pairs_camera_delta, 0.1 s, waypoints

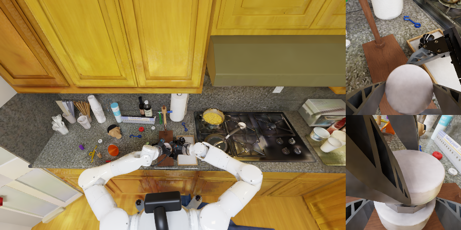R -43 262 1146, -78 12 61, 22 -86 45, 68. L -54 239 1102, 33 5 94, 89 33 -32, 58. Camera 1111, -1 -68 -74

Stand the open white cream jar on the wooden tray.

R: position x=+0 y=-1 z=-1 rotation rx=-0.1 ry=+0.6 rz=-0.4 grip=-41 | L: position x=+0 y=+2 z=+0 rotation rx=-0.3 ry=+0.2 rz=+0.3 grip=-40
